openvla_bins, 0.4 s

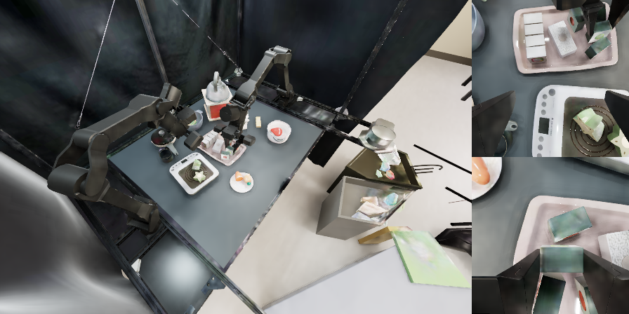R -23 -39 831, -24 85 46, -88 -39 27, 33. L -179 -74 723, 30 29 91, 74 54 -41, 86. Camera 676, 1 -61 -79

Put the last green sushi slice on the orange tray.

128 129 130 128 128 128 149 128 128 128 128 128 128 255
